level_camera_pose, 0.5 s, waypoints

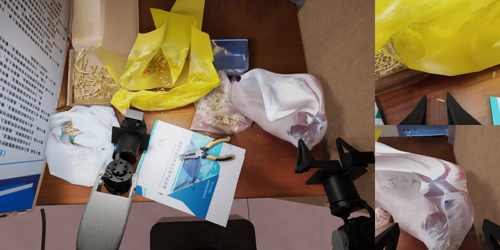R 323 549 96, -2 37 93, 100 0 3, 89. L -147 677 196, 6 52 85, 96 19 -19, 22. Camera 694, 1 97 25, 100 -1 0
R581637274498537593600500503089 L463669299506552585596519481022

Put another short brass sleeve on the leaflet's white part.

L464671300507552585596519481023
